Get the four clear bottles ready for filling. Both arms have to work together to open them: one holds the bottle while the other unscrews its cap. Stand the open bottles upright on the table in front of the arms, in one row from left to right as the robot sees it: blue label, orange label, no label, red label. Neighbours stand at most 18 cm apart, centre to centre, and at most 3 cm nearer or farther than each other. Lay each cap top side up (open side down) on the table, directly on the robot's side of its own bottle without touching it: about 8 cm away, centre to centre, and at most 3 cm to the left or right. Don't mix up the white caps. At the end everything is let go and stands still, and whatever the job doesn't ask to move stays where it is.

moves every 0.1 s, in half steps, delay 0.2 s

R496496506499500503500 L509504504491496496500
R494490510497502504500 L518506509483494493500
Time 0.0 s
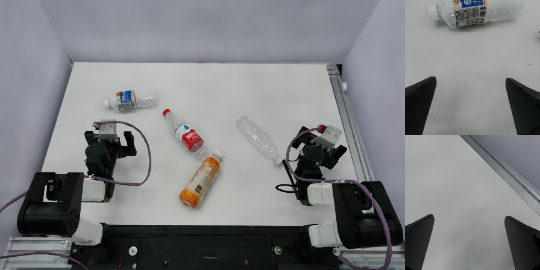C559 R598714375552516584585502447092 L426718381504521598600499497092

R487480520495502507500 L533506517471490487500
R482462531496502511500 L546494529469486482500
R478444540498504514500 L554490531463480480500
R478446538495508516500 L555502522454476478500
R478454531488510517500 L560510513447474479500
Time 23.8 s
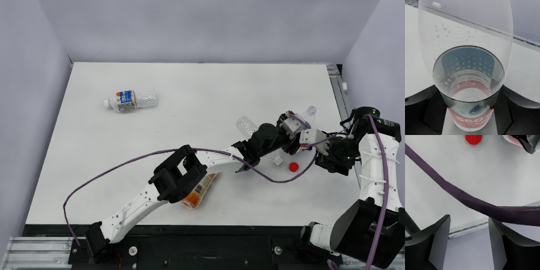C559 R596700347476594523527483595050 L585714382589505545546499411052

R461418517512506521500 L500462500506496490490
R455428518506510521500 L504468498506498490490
R448432521504514522500 L504476498505498493490
R442418536504516522500 L504482498505498493490
R452430528505516520500 L504484498505498493490
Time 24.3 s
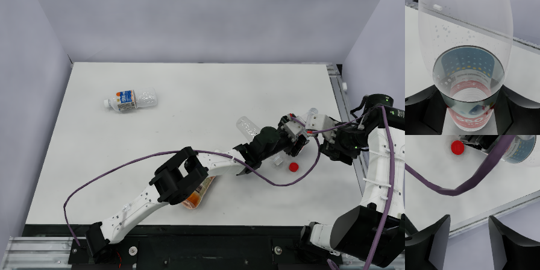C559 R592686352471590532531478592050 L585713382588503547547499412052

R448436530503518519500 L504492496504498496490
R446440531501520520500 L503498496504500496490
R439430544502522517500 L504506496
R452440533503520514500 L503508496
R452448533499524512500 L504510496
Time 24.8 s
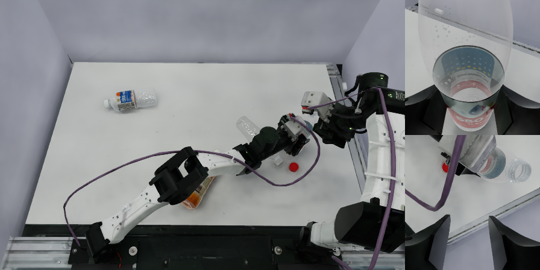C559 R585675361468587538540476588050 L585712382588501547547500412052

R453454537498526510500 L503516496
R445448552497528508500 L504522498
R458458541499524507500 L503524496
R458474541496526504500 L504528498
R456486542495528503500 L504532498
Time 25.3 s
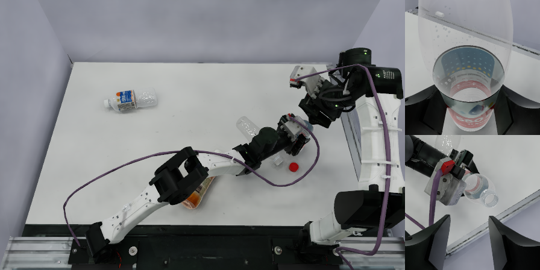C559 R575667372468585541550478584050 L585711382588499547547500412052

R443486555495528503500 L503536496
R453488545496524502500 L503536496
R460502545494526501500 L503532496
R462514541493526499500 L503528496
R452522548492526497500 L503528496
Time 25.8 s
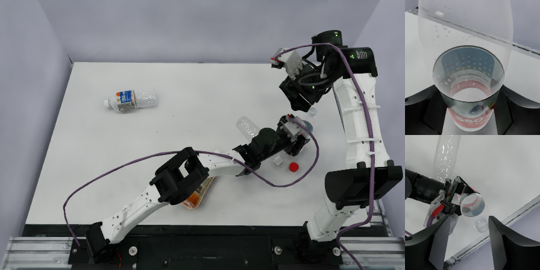C559 R566669382472588539560484578050 L585712382588499547547500412052

R461518537495520498500 L503528496
R462526537494522496500 L503528496499498503519
R469530536494522496500 L503518496499498503519
R461536544494524496500 L502506499498498501518
R466528535496518497500
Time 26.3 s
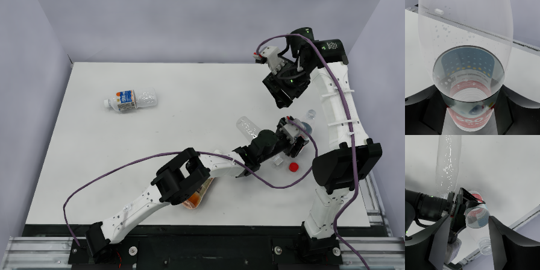C559 R559677389479592534568489573050 L585716382588499548548500412068

R468538529494518496517 L502496499500500500522
R470540529496516496517 L502496499500500500522
R465546533496518496512 L502494499500502500516
R469536531498514496500 L502494499
R470542529498512496514 L491490491
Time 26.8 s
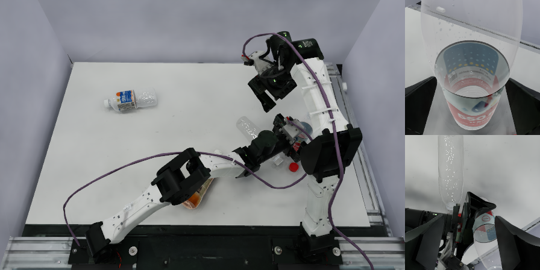C559 R552691395485596524574495568066 L585716382587499549549500413091

R472544525498512496514 L479488486
R470552526498512496510 L470482479
R472544521498508496500 L474458484
R478556509494506496511 L467400478507500487500
R485562496493504495511 L455374473508500485500
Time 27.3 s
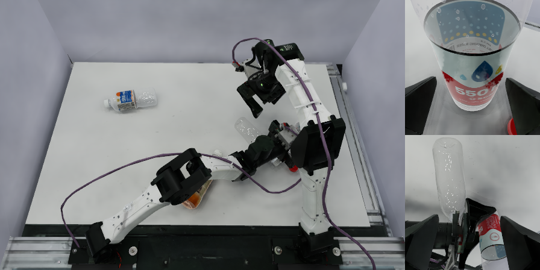C559 R549702398489598518577497564080 L580726380587508548549500413091

R490568489491502496508 L445372465508500485500
R492550493496502496500 L462376474509500482500
R498526487499498498500 L482390469513500480500
R505510482502496499500 L496416460514498484500
R510504471499494498500 L497440450513498489500
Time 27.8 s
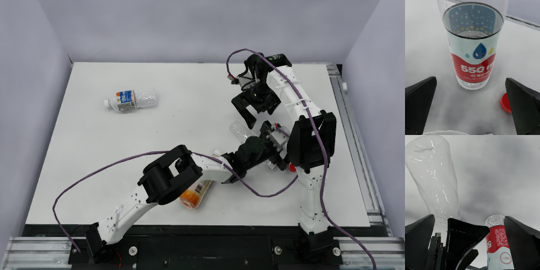C559 R548714395491599510577501564091 L572715375587505549549500413091

R511484472504494500500 L500444451512498492500
R510464484513494503500 L499432462513496489500
R508454489515494504500 L496422479513494485500
R508456494515494504500 L494418487513494485500
R506464495511492504500 L494422487511496486500
